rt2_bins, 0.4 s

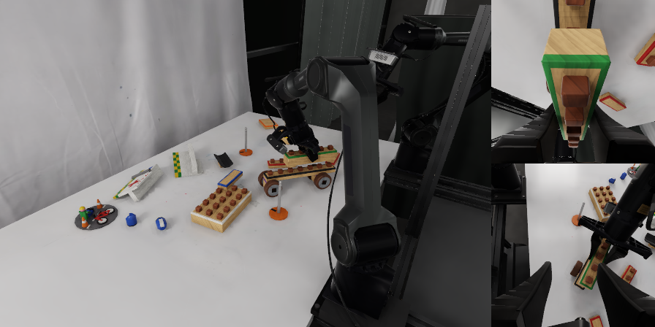R 142 -96 261, 20 68 -70, 98 -18 11, 49. L 242 -47 108, -26 -41 -87, 78 -62 6, 31. Camera -47 715 497, 50 -73 -47, -83 -56 0

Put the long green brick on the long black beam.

0 128 128 128 128 128 128 129 127 128 127 128 129 127 255
